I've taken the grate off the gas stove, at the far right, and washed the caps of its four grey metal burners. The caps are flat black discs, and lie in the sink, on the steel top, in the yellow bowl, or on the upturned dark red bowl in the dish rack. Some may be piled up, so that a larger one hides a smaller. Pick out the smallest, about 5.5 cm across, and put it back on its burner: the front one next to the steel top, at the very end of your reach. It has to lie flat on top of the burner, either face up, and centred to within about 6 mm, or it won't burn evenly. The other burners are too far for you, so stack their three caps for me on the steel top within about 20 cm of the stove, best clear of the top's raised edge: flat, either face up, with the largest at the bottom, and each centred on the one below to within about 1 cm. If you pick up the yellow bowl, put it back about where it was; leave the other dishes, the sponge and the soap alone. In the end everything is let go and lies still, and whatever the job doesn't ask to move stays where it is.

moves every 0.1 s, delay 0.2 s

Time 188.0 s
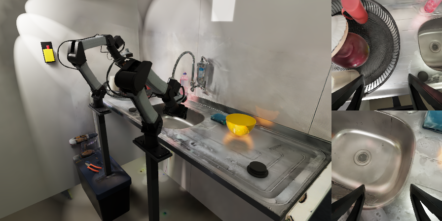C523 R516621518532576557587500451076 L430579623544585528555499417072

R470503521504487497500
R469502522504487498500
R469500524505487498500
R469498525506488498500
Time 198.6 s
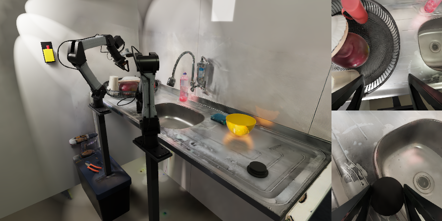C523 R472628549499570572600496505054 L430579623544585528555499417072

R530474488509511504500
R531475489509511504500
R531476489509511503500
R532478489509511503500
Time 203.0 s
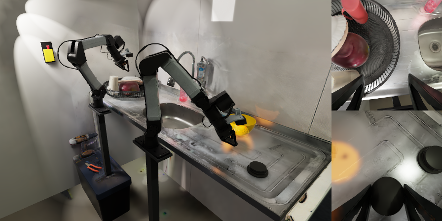C523 R577621446561579494494498400054 L430579623544585528555499417072

R547462466501505483500
R546462465500505482500
R545463465499505482500
R545463465499505482500
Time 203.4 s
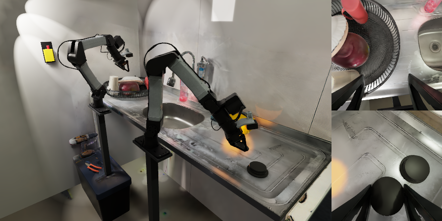C523 R585620434562578488483498401054 L430579623544585528555499417072

R545462463499505482500
R545461460498505481500
R544461460497505481500
R543462459497505481500
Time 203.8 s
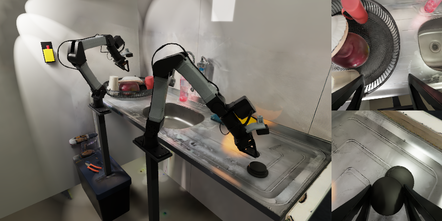C523 R591620422562576482475497403054 L430579623544585528555499417072

R542462459497505481500
R541461460496505481500
R536461470497503482500
R533461474497502482500
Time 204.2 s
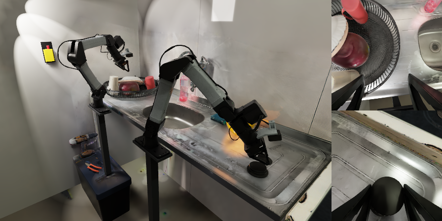C523 R598619410563573476467497406054 L430579623544585528555499417072

R531461477497502483500
R531462476496502483500
R530462478496502483500
R528463480496501483500
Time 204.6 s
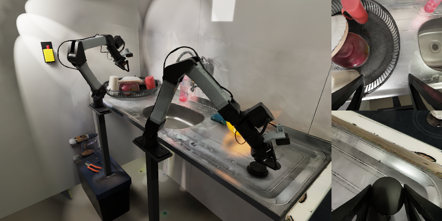C523 R601619404564572473463497407054 L430579623544585528555499417072

R527463482496501484500
R526462482496501484500
R526461483496501484500
R526462483496501484500
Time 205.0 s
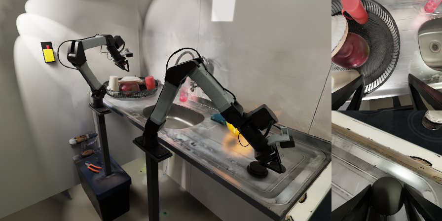C523 R603619401565571471462497408054 L430579623544585528555499417072

R525463484496501484500
R524463486496500485500
R522463488496500485500
R522462490496500485500
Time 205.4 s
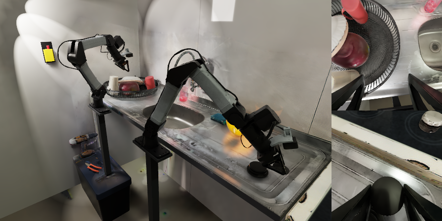C523 R604619399565570470460498408054 L430579623544585528555499417072

R521463491496500485500
R521463491496500485500
R521463491496499485500
R520465492496499486500
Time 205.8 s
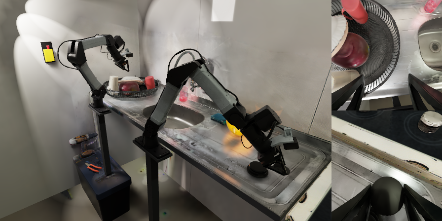C523 R605618398566569470460498408054 L430579623544585528555499417072

R515471494497499489500
R510480498498499492500
R506487500499499495500
R503491501500499497500
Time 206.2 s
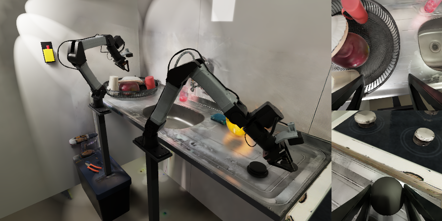C523 R609612395571562467459499409054 L430579623544585528555499417072

R501494501
R500495501
R500495500
R500495500
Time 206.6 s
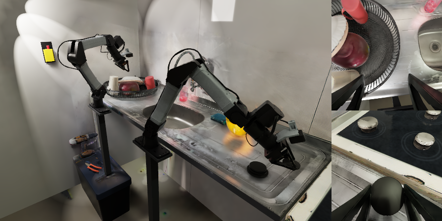C523 R610611396573561468460500408054 L430579623544585528555499417072

R500496500
R500496500
R499497500
hold
hold
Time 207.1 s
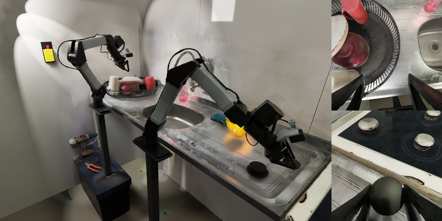C523 R610610396573560468460500408054 L430579623544585528555499417072

R499502500
R499503500
R499503500
R499503500
R499502500
R505502486499502499500
R511501472499505498500
R512502472499505498500
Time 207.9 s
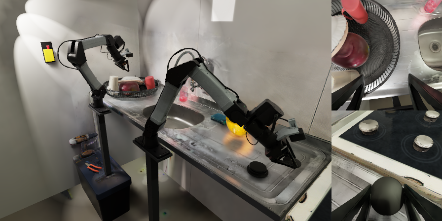C523 R610609395574559467460500409054 L430579623544585528555499417072

R513513468500506500500
R513523468500506501500
R516525463500506501500
R515523458500508501500
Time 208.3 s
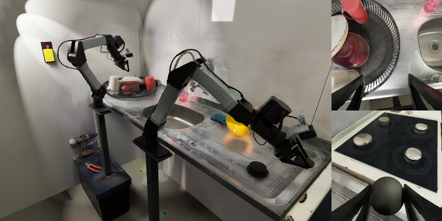C523 R615603385576553462455500411054 L430579623544585528555499417072

R514519458500508500500
R513519462500508500500
R509522472500506502500
R506526478501506503500
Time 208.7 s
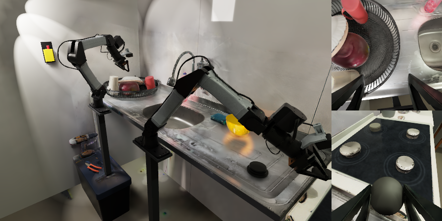C523 R621602371576548456449501414054 L430579623544585528555499417072

R505528481502505504500
R505527482502505504500
R503527483501505504500
R501528486502504504500
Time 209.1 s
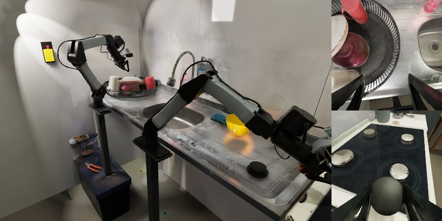C523 R624602365575546452446501416054 L430579623544585528555499417072

R501529488502504504500
R501529489502504504500
R501528489502504504500
R501528489502503505500
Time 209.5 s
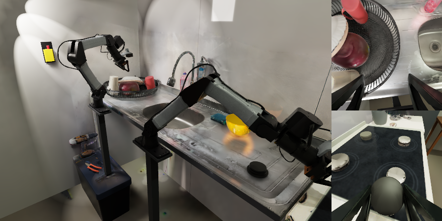C523 R625602362574545450444501417054 L430579623544585528555499417072

R501528491502503505500
R499528493502503505500
R498530496502502505500
R498530497502502505500
